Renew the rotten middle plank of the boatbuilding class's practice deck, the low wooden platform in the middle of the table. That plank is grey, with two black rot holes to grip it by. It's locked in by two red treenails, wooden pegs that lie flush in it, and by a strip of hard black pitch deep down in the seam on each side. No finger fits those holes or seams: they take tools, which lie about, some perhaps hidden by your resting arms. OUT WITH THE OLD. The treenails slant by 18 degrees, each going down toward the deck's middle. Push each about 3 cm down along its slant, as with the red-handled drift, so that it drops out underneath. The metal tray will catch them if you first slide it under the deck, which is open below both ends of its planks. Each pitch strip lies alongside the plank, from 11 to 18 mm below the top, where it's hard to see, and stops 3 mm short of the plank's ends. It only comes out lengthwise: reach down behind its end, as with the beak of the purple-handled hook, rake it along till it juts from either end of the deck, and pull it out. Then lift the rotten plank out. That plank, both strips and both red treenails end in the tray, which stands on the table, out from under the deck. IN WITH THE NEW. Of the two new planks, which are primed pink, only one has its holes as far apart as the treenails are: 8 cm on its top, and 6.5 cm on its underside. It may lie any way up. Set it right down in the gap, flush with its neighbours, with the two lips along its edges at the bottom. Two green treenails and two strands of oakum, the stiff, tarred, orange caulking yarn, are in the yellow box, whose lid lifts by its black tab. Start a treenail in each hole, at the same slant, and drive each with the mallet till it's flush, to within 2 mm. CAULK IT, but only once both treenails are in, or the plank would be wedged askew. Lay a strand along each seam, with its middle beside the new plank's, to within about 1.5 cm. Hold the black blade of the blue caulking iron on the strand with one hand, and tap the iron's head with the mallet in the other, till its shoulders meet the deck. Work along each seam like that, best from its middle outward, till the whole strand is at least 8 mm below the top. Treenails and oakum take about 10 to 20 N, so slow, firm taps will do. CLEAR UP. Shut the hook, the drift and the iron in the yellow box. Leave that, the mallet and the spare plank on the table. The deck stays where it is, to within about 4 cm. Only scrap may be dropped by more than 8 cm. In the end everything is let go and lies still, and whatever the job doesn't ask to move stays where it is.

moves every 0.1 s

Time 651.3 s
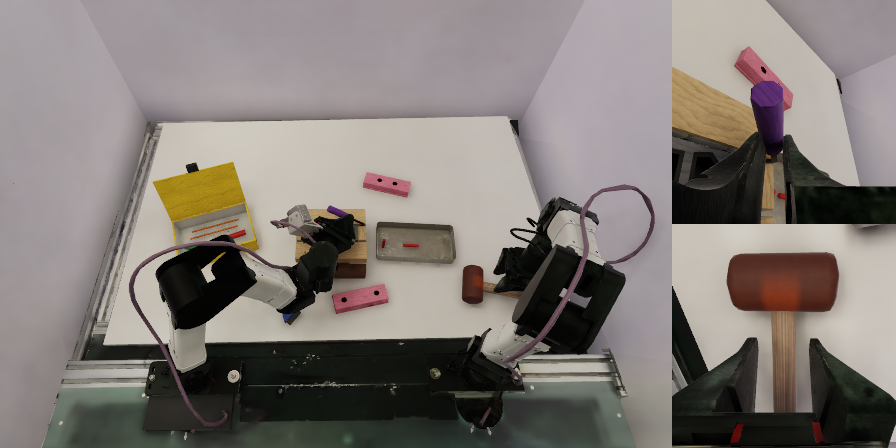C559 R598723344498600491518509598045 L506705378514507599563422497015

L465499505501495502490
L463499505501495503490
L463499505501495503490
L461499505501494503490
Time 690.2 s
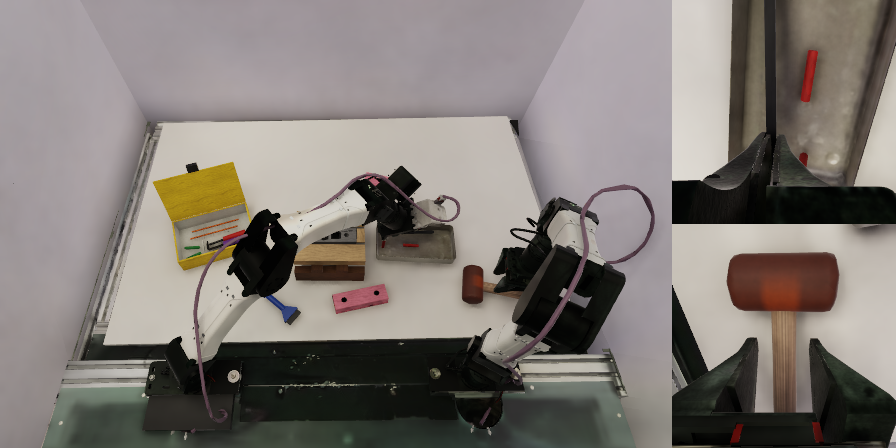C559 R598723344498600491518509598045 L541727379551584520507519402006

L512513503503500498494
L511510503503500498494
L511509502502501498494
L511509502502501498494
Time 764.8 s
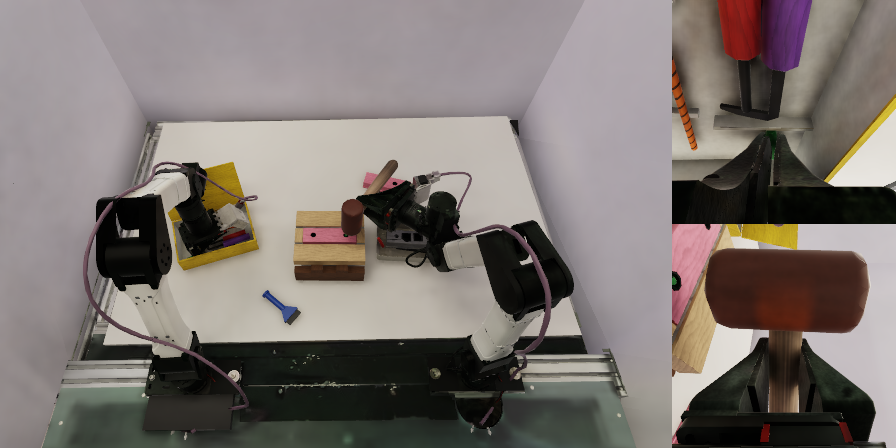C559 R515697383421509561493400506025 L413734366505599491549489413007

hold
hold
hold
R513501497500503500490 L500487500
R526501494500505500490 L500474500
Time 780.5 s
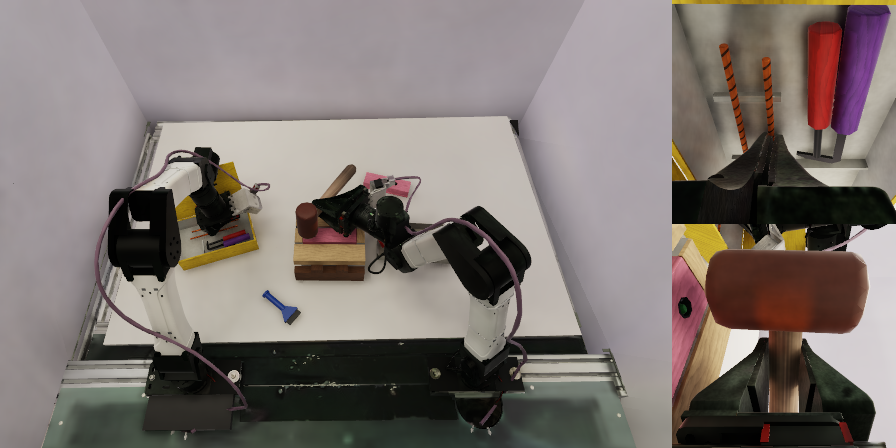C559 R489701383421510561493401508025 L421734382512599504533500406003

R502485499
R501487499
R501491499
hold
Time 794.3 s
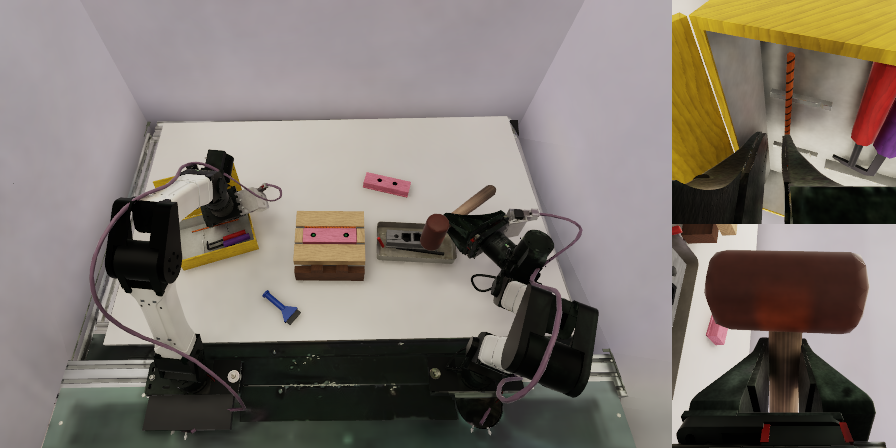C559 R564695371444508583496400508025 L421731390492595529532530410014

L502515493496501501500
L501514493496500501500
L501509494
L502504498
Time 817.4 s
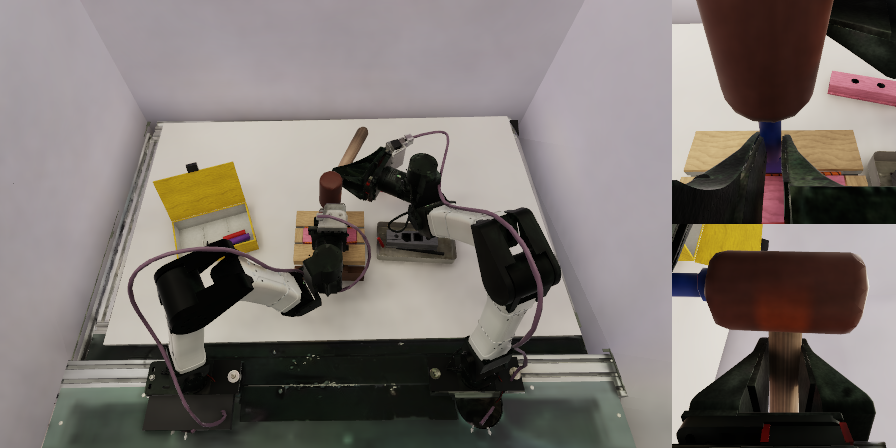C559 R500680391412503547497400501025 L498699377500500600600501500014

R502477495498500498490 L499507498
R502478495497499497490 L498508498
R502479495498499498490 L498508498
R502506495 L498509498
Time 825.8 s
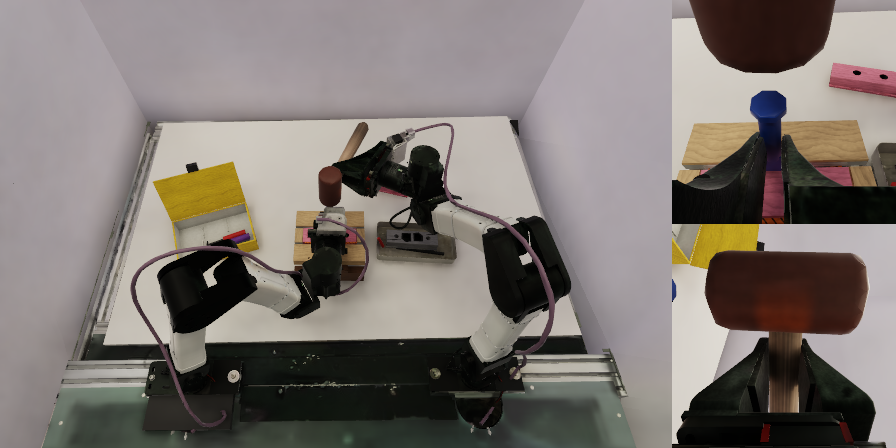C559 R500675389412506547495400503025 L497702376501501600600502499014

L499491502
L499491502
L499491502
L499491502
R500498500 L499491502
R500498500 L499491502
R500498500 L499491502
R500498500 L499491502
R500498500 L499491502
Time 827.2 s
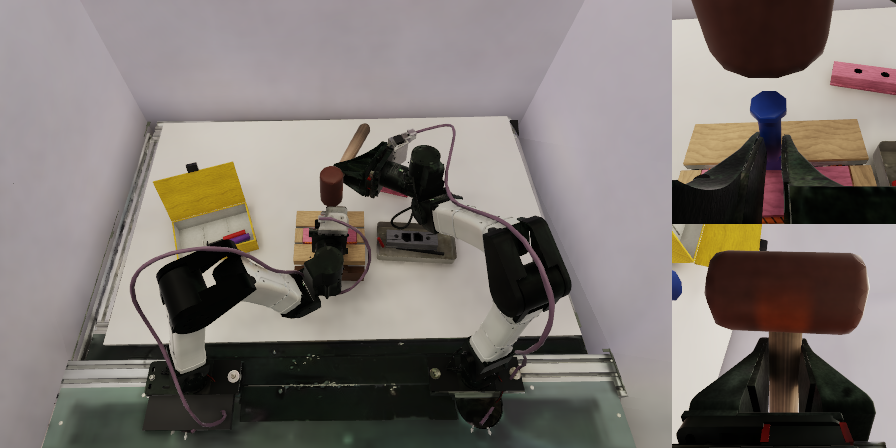C559 R501676390413508548494400505025 L498702376501502600600505499014

R515488500 L507479503504498500490
R520487497502498501490 L506479503504498496490
R523486495503498501490 L506479504504498494490
R526486493503497501490 L504478505503498491490
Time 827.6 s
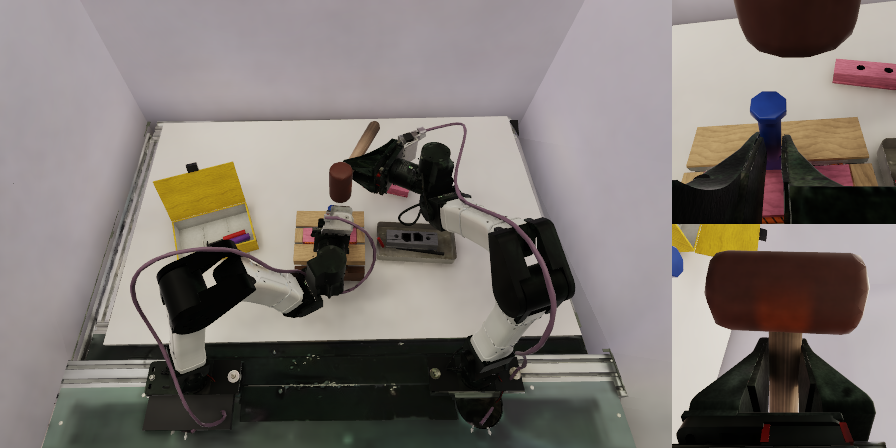C559 R507674392414508550494400506025 L498702376501502600600509499014

R528490491503497501490 L502476506502498490490
R527496489502496500490 L503476506502498489490
R526502488501496499490 L503476507501498488490
R516503488501496499490 L503476507502498488490
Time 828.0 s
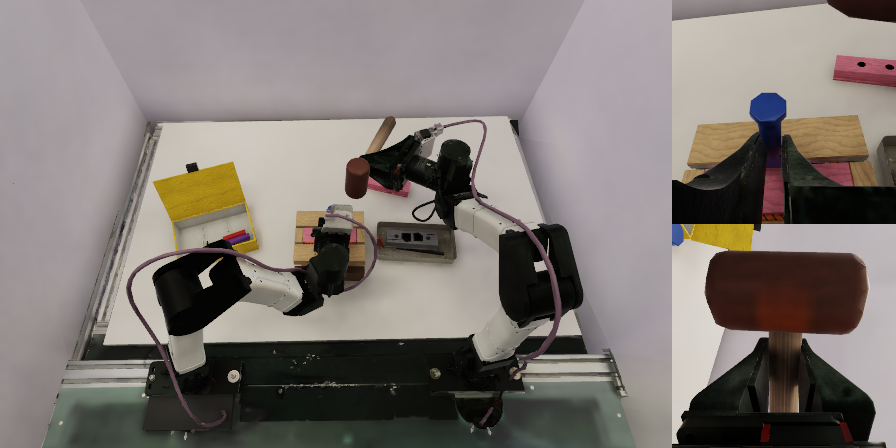C559 R516672393414506551495400504025 L498702376500505600600509499014

R508502488501495499490 L503477507503498489490
R502501488500496500490 L503476507504498489490
R500501489500496500490 L503476508505498489490
R500501490500497500490 L503477508505498489490
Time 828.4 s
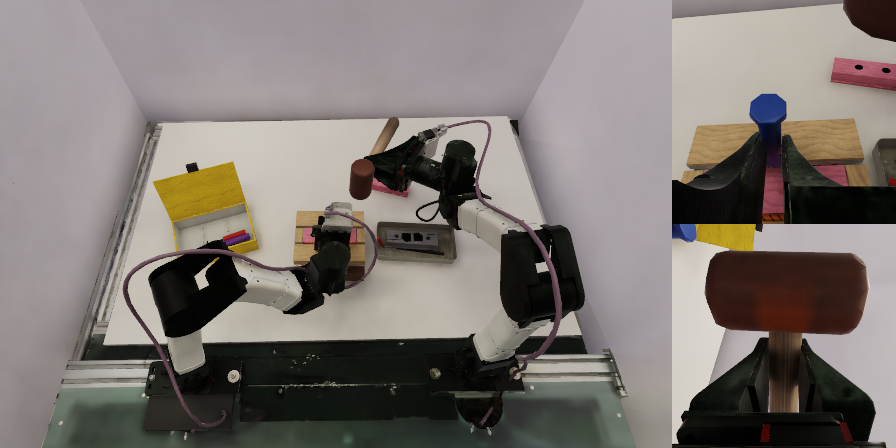C559 R517673392414506550495400504025 L499699376500505600600506499014

R501501491500497500490 L502482507504498491490
R501500492 L499490506503498494490
R500499495 L498497504501499497490
R499499497 L498500502
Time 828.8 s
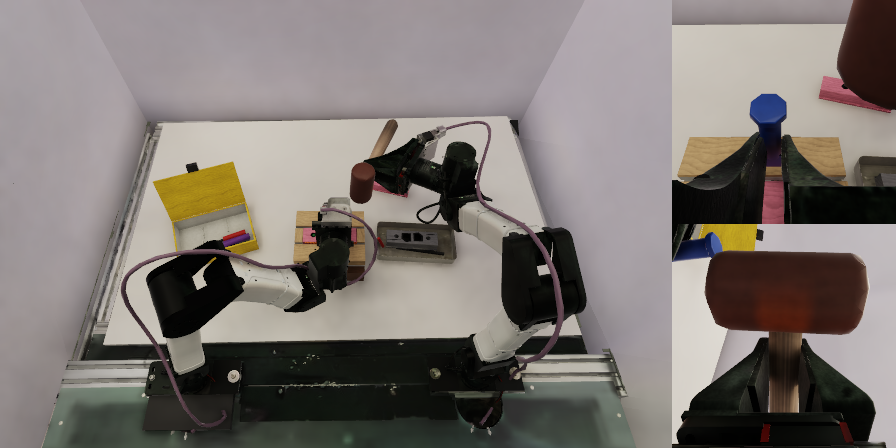C559 R517673390412506547495400504025 L500695377500501600600499500014

L498502501
L498502501
R501502501 L498502501
L498503501
L498503501
L498502501
L499502500
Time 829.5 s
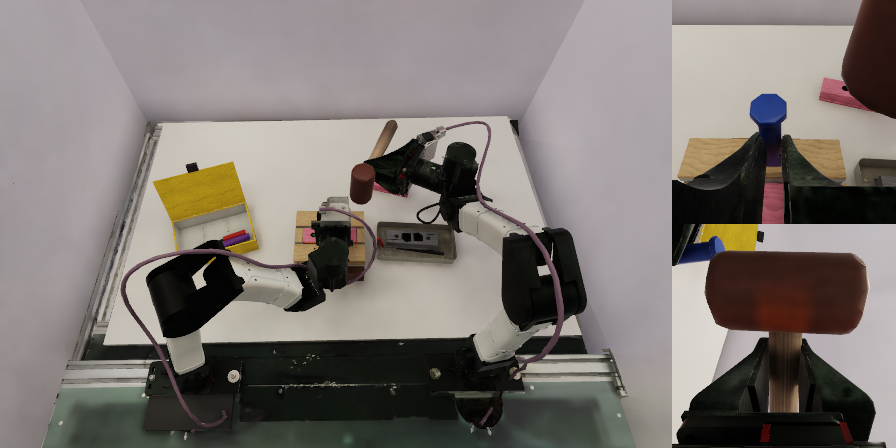C559 R517673390412506547495400504025 L500695377500501600600498500014

L500502500
L500502499
L500502500
R497500492 L500503490498501502490
R493500483500499500490 L500503481496501502490
R492500477 L498504473494501502490
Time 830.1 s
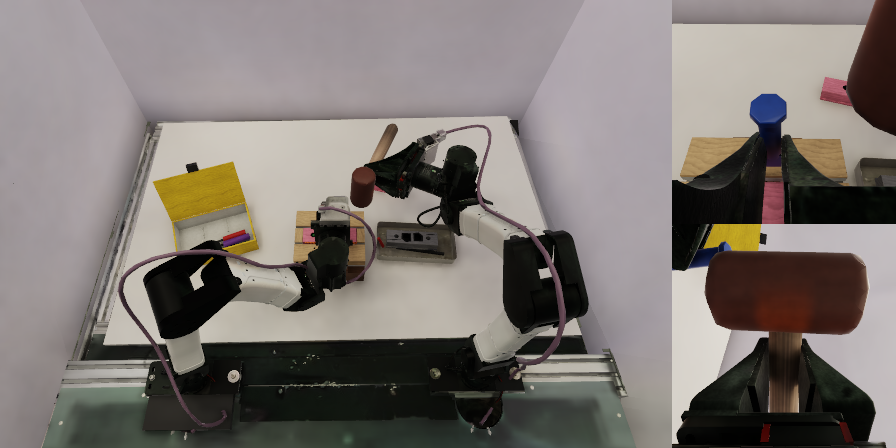C559 R517674387412507547495400505025 L500694376500502600600498500014

R490496475 L496505469493501502490
R490495476 L494510468492500503490
R492496479 L492514471491499505490
R495498488 L492517479493499506490
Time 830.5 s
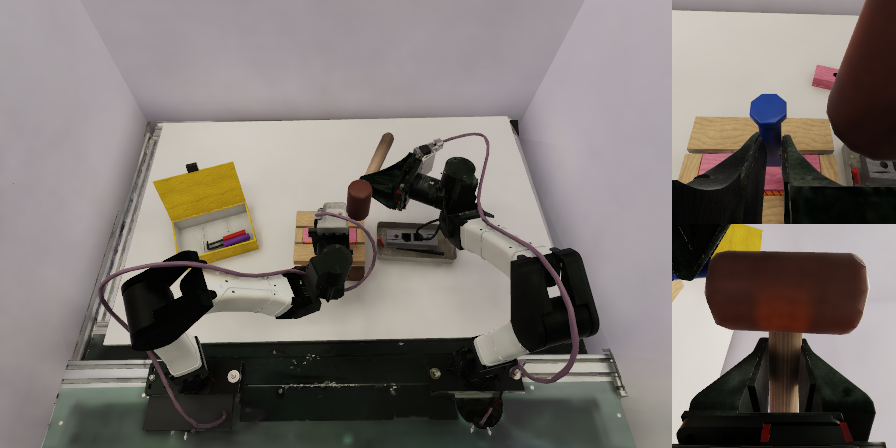C559 R515673379411506545495400503025 L500692368502507600600495499014

R496499496 L492517486495499506490
R498500502 L493515491497499506490
R498501503 L494514493497499505490
R498501502 L495511494498499504490
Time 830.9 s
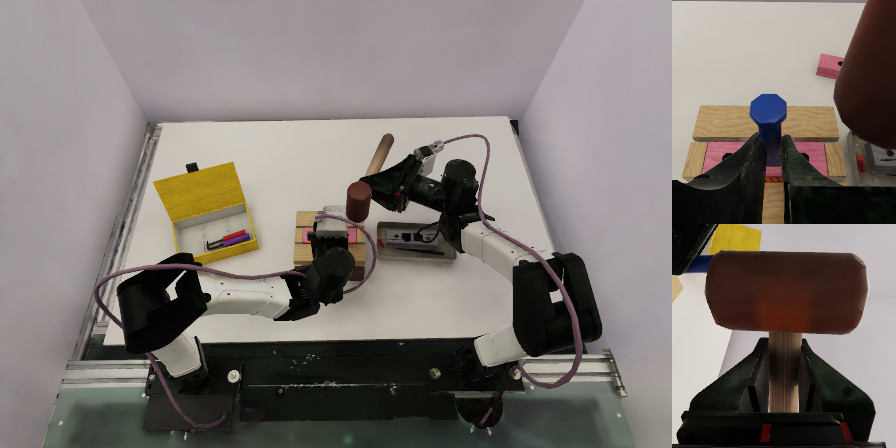C559 R515672378411506546495400503025 L499694367501510599600497499014

R498501502 L496509494498499504490
R498501501 L497507495499499503490
R498501501 L498505496
L498503498
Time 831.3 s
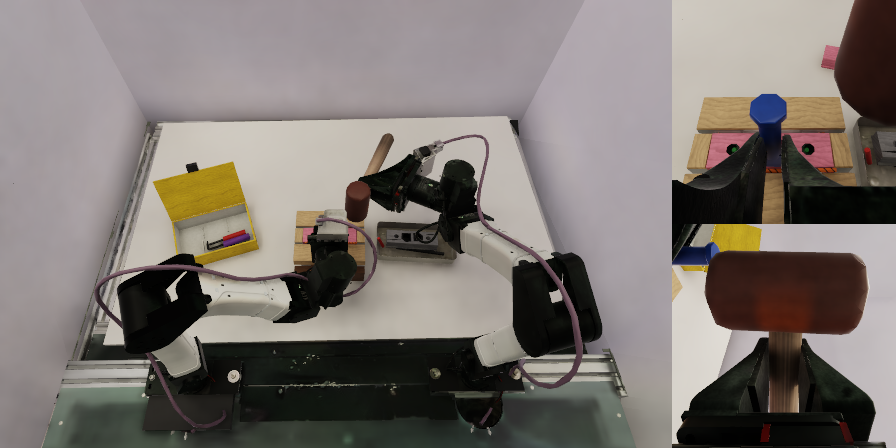C559 R514672378412506547495400503025 L498696366500511599600500500014

hold
hold
hold
hold
R492502501 L501502501
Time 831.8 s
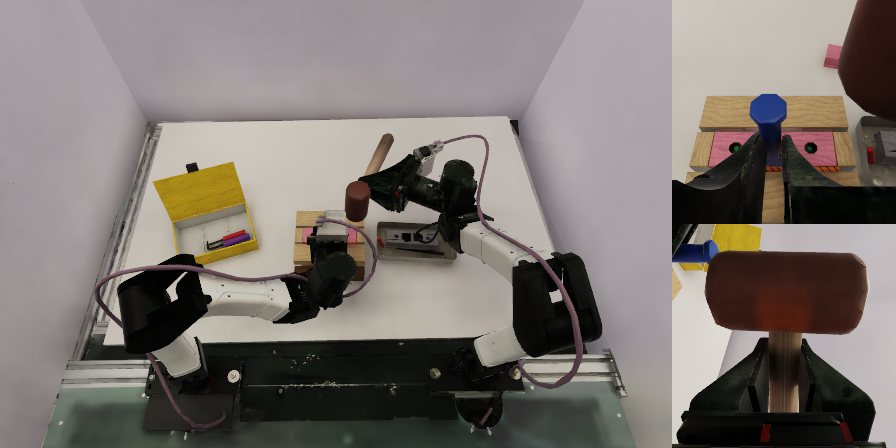C559 R514672378412506547495400503025 L498696365500511599600500500014

R484503501 L502504501
R476504501 L502506501
R473505503 L502508501
R474504507 L502509501
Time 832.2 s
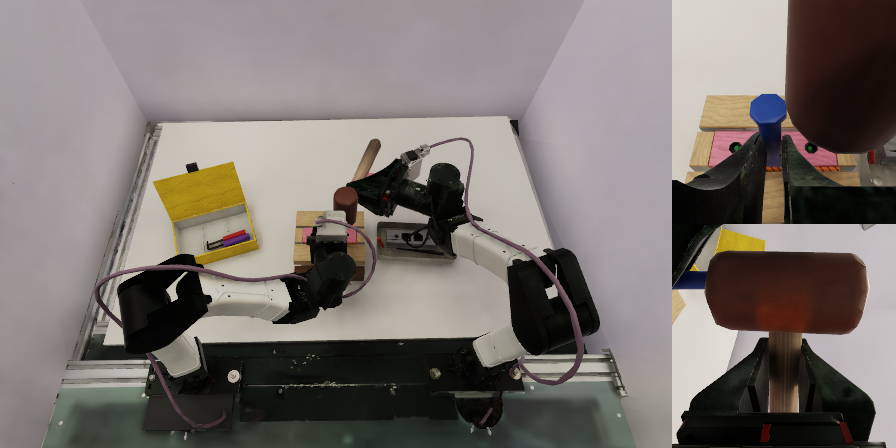C559 R507675376411508544493400505025 L498697365500511599600500500014

R475500509502503501490 L502511501
R484494510503503502490 L502510501
R491489511504503502490 L502510501
R498486511505502503490 L503508501
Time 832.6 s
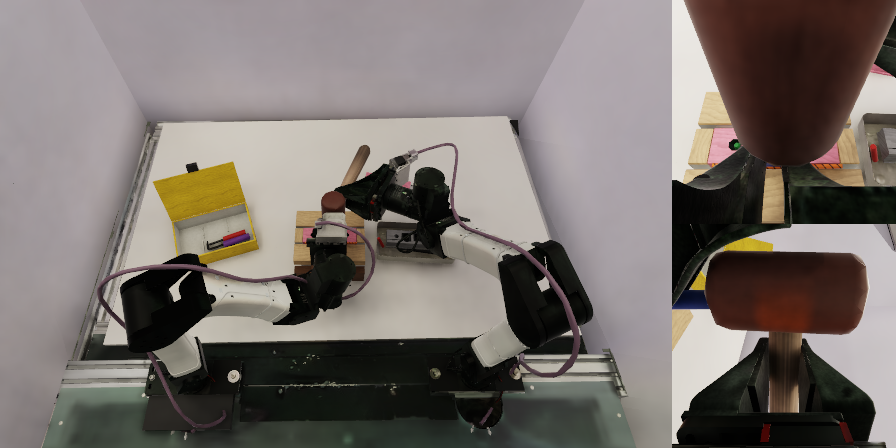C559 R502678376411510545492401507025 L498698365500511599600500500014

R499485510505502503490 L503508501
R499487509505501503490 L503508501
R499488508504501502490 L502508501
R499489507504501502490 L502507501
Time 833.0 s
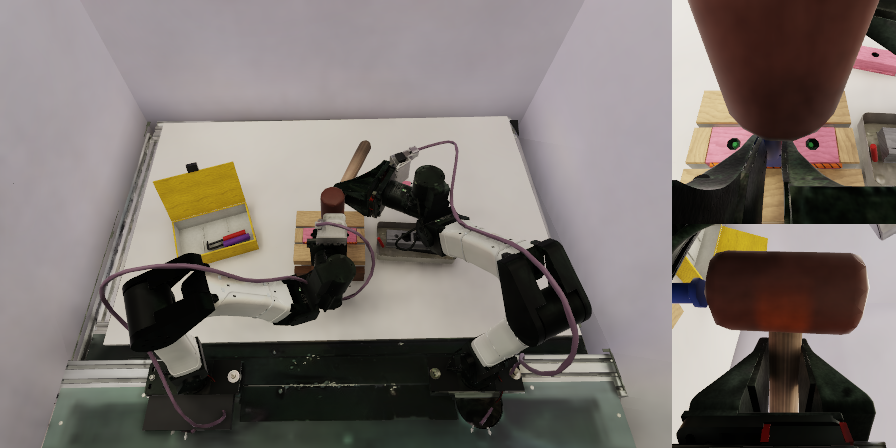C559 R502676377412508546494400505025 L498699365500511599600500500014

R500492505503500501490 L502507501
R501517503 L502506501
R501542502 L502506501
R500543499 L502508501
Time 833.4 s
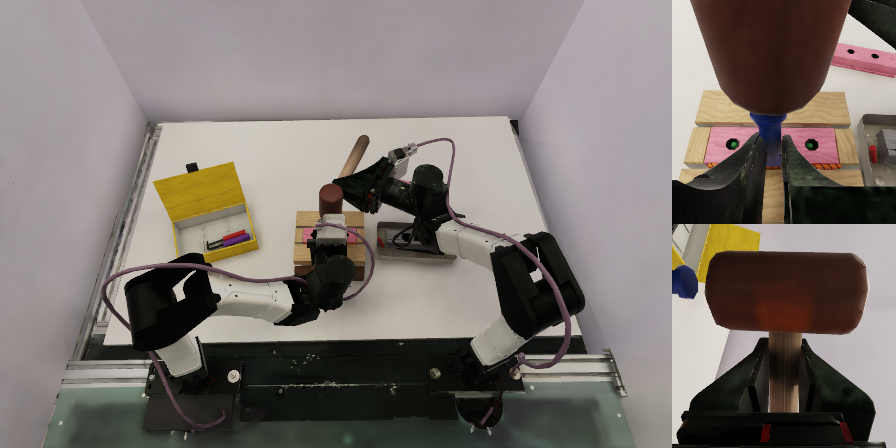C559 R501678380412504547496400501025 L498699366499511599600499501014

R502536495497500499490 L502509500
R503498493 L502507500
R503479493498500497490 L502506500
R503480494497500497490 L502506500
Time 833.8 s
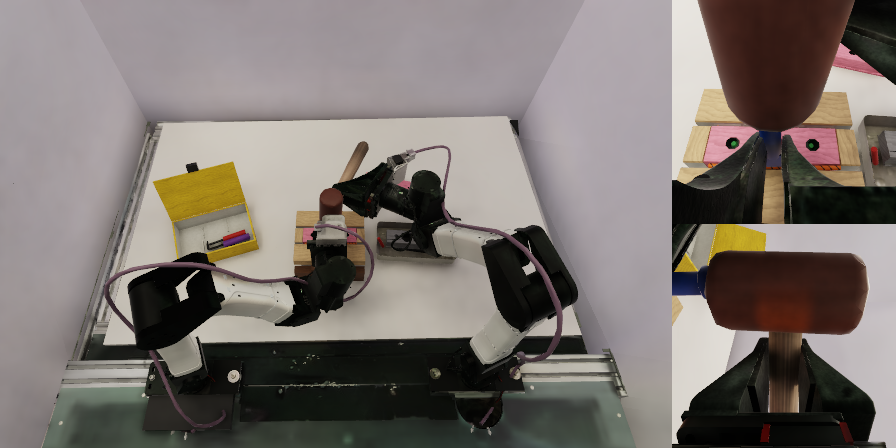C559 R501679380412504547497400503025 L498700366498510599600498502014

R503481494498500497490 L502507500
R503510494 L502507500499502502490
R503544495498500497490 L502506500499502502490
R503547495498500497490 L502508500499502502490
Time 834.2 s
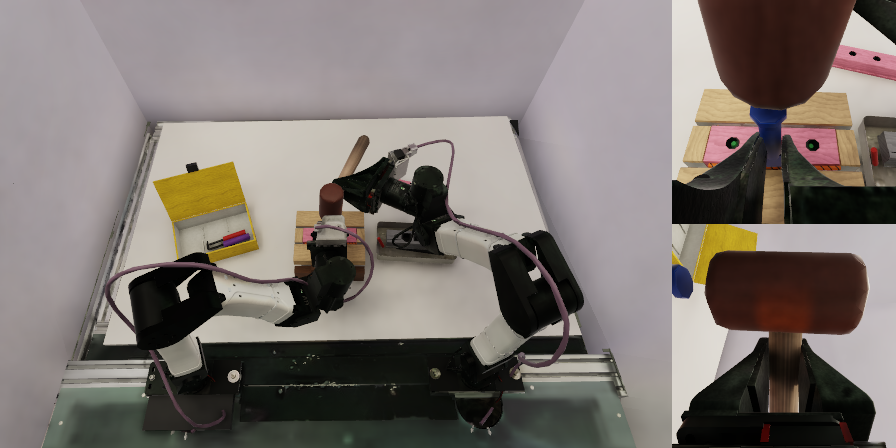C559 R501678379412503547498400501025 L498700366498510600600498502014

R503542496497500497490 L501509500499502502490
R503499495 L502509500499502502490
R503472494499500497490 L502503500
R503473494499500496490 L501503500
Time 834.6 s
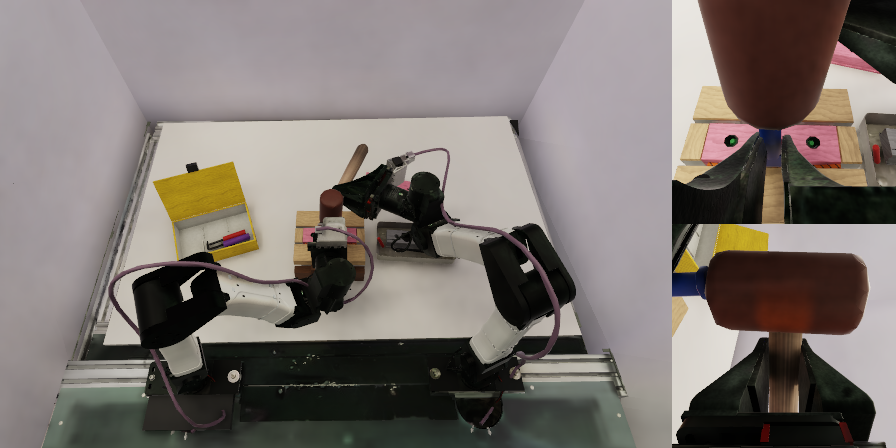C559 R501680380412505547497400504025 L498701366498510600600499502014

R503475494 L501503500
R503509494 L501503500
R503548494498500496490 L502503499
R502552495497500496490 L502503499
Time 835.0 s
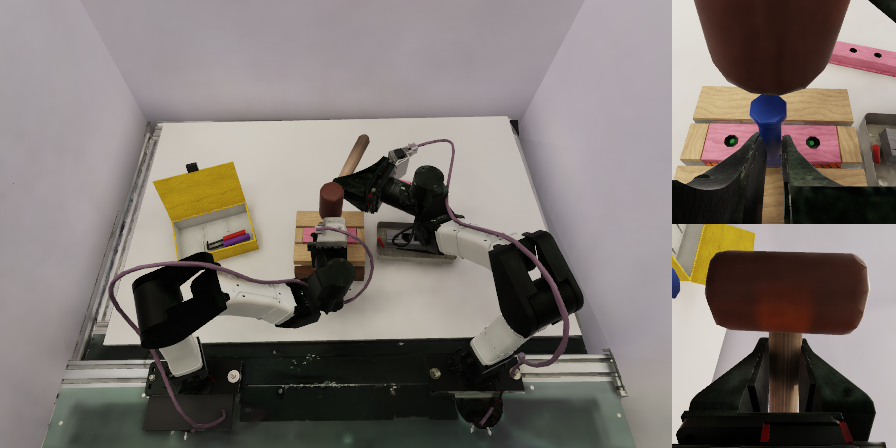C559 R501678380412502547498400501025 L498701366498510600600499502014

R502545495497500496490 L502504499
R503499495 L501504500
R503467493501499497490
R503468493
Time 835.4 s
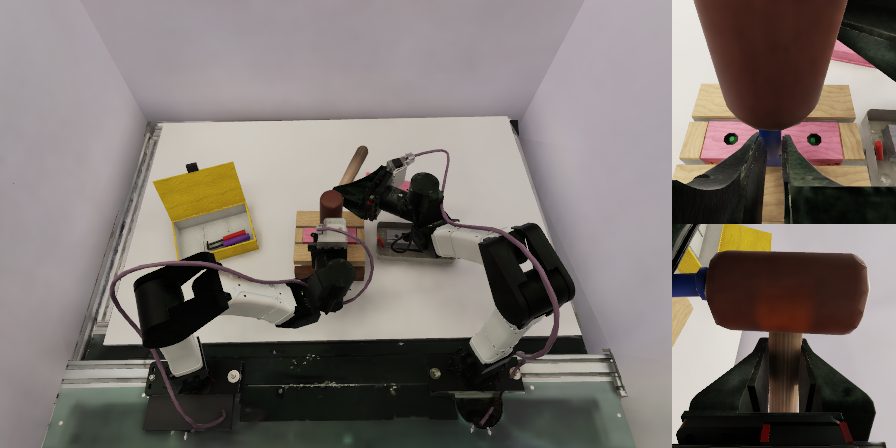C559 R501681380412506547497400505025 L498702366499510599600500501014

R503470494
R503485493
R503504494498500496490
R503510494497500496490
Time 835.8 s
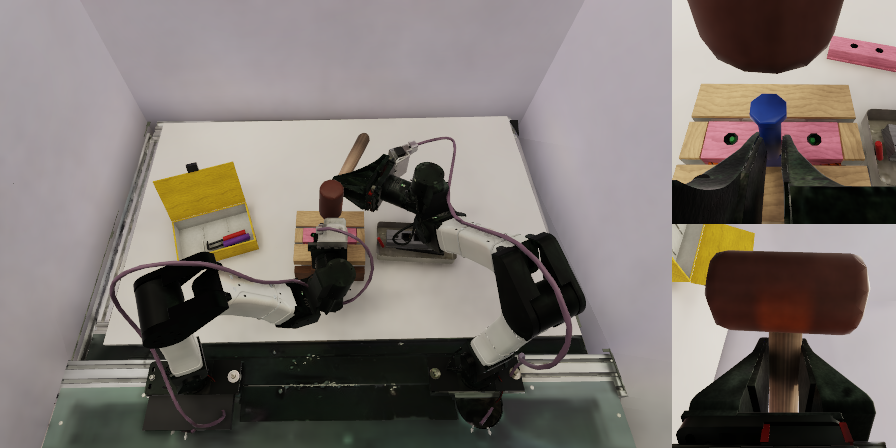C559 R501674380412503547498400502025 L498702366499510599600500501014

R503507494498500496490
R503504494
R503502495
R502501496
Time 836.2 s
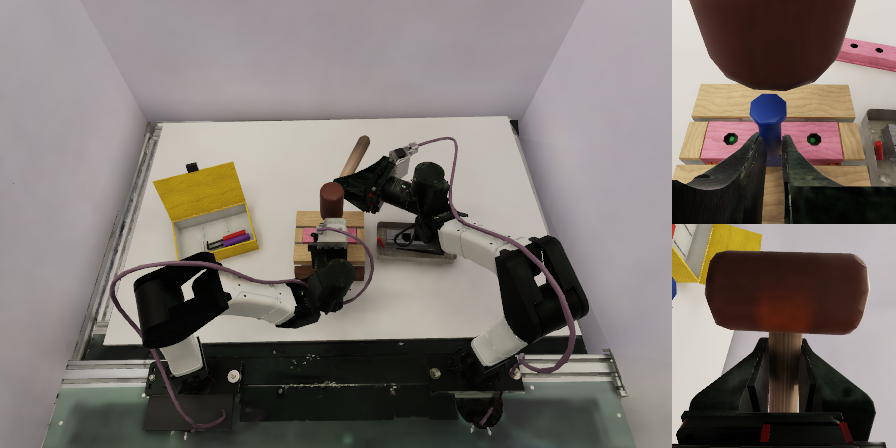C559 R501674379412506547495400503025 L498702366499510599600500501014

R501503498
R500505499
R500504500
hold
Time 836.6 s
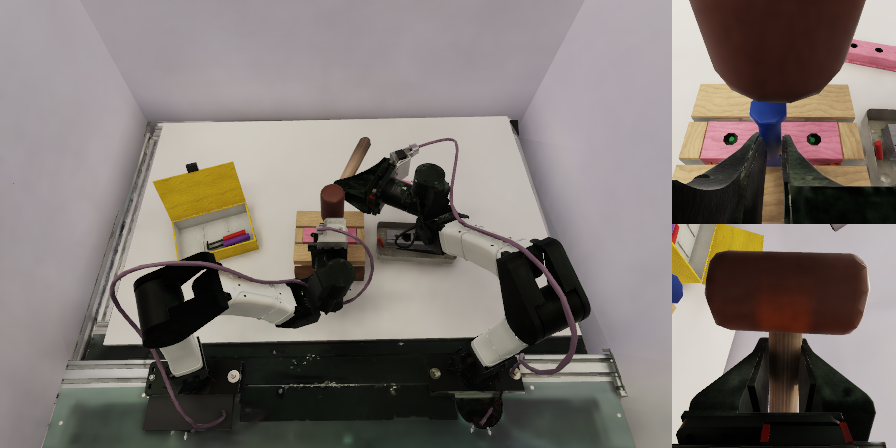C559 R502675378412507547494400503025 L498702366499510599600500501014

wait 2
R499499501 L502498500500501499490
R499497501 L505496500500501497490
R503497502 L509494499500502496490
R506497503500501501490 L512492499500502495490
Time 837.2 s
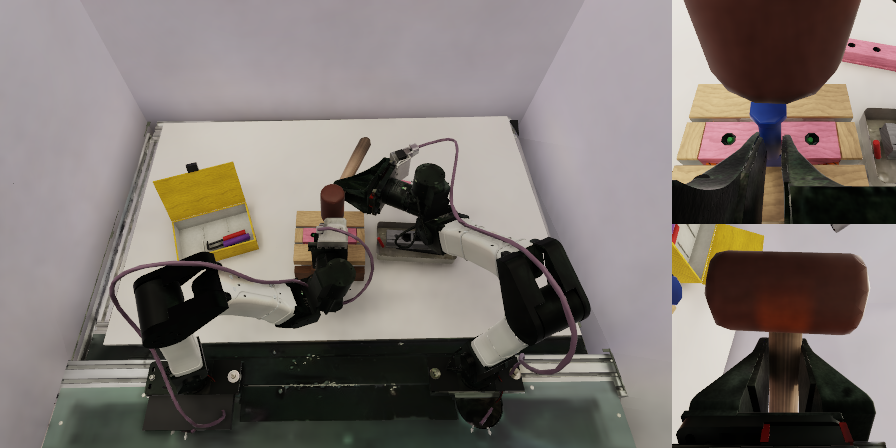C559 R502675378412507547494400503025 L498702366500511599600500500014

R510497503 L515491499500502495490
R512497501 L519490499500502495490
R514498499 L521488499501501495490
R513496496 L523487499501500495490
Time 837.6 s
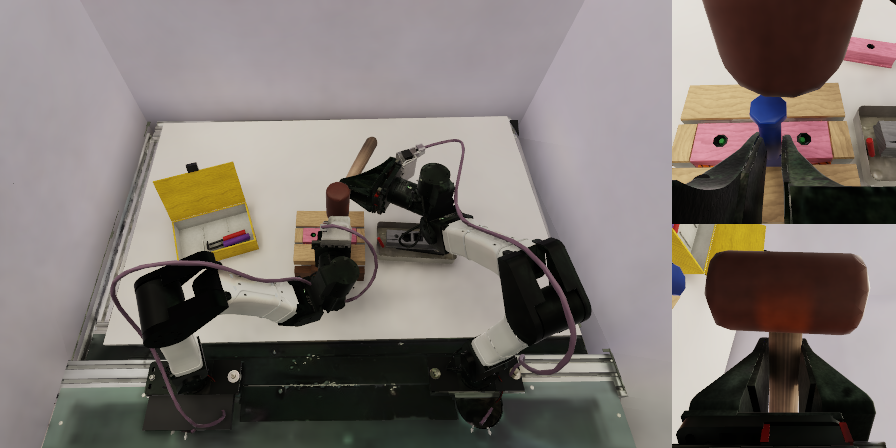C559 R505676380413508549494400505025 L501702366502512599600501498014

R513494494 L524486498502499494490
R513493494502497501490 L524485498502499494490
R513494494501497501490 L521485498502498494490
R512495494501497500490 L517485498502497495490
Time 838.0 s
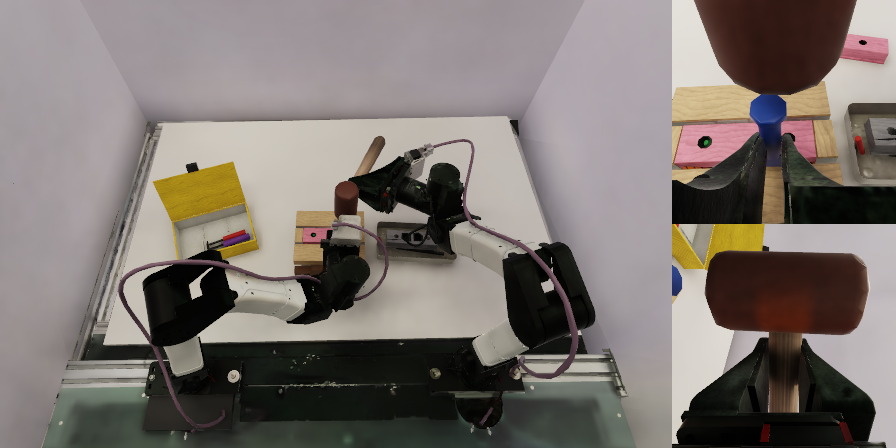C559 R510676380413507550495400504025 L505702366503513599600504497014

R512497493501497500490 L517486498503496495490
R512497493501497500490 L517488498503496495490
R508499493500497500490 L514488498503496494490
R504499494500497500490 L512488498503497494490
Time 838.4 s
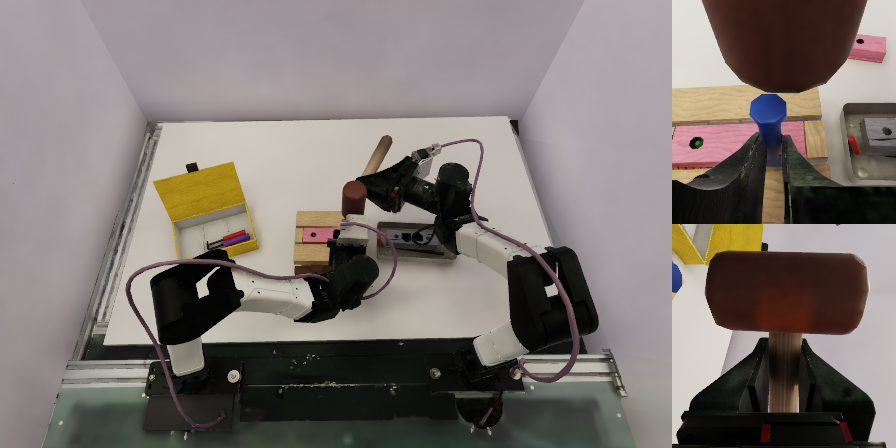C559 R513675380414506550495400504025 L507702366501514599600506498014

R501499494500496500490 L509488498503497494490
R500499494500497500490 L508488498503497493490
R500499495 L508488498503497493490
R500499496 L508488498503497493490
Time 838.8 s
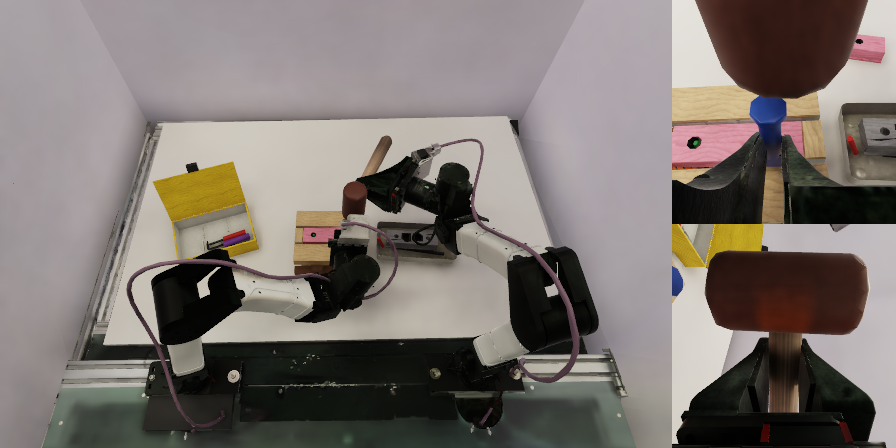C559 R513675380413506549495400504025 L508702366501514599600505498014

R500499496 L507488498503497494490
R500499497 L504488499503497495490
L502489499503498496490
L501490500502498496490
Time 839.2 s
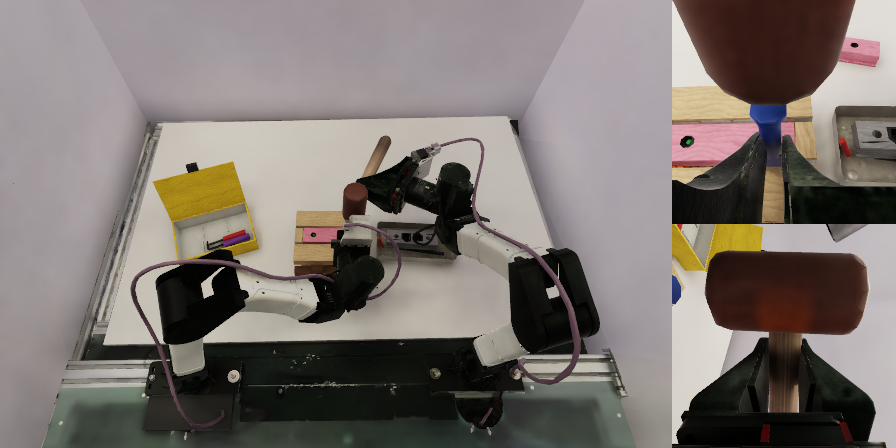C559 R513674379412506547495400503025 L509702366500513599600503499014

L501491500502499496490
L501492500502499497490
L500494500
L499496501
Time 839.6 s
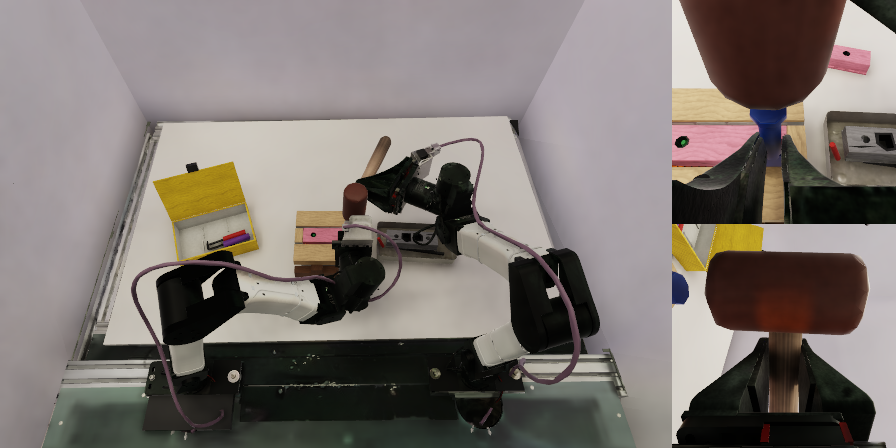C559 R513675379412506547495400503025 L511699365501511599600499499014

L496499502
L494501504
L494501504
L494501504
L495501503
L496501502
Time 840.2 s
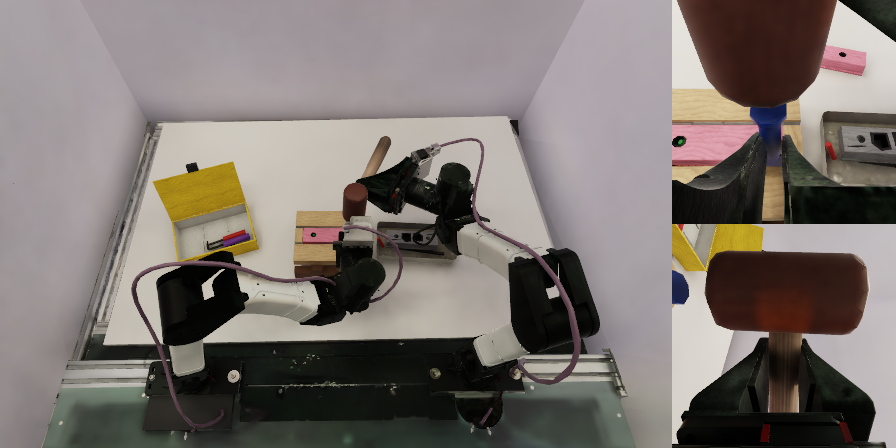C559 R513675379412506547495400503025 L511699365501510599600499499014

L496501501
L496501501
L496501502
L497502501
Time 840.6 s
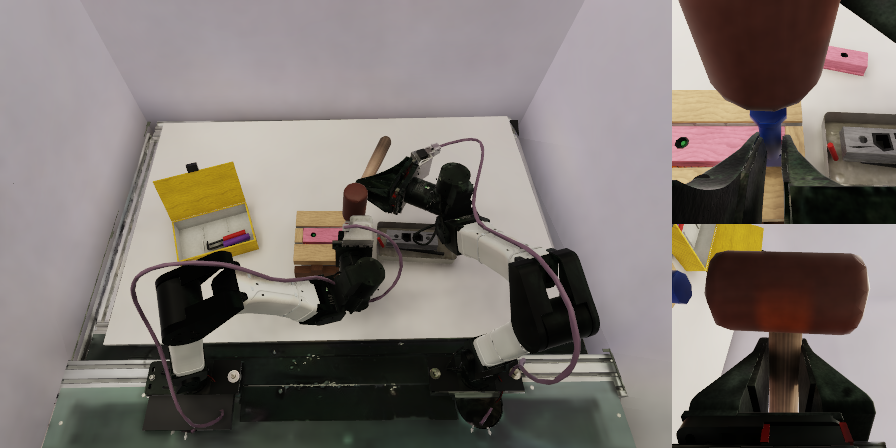C559 R513675379412506547495400503025 L511699365501510599600499499014

L498502501
L499503500
L499503499
L500502499
L500502499
L498503501
R501500500 L497503502
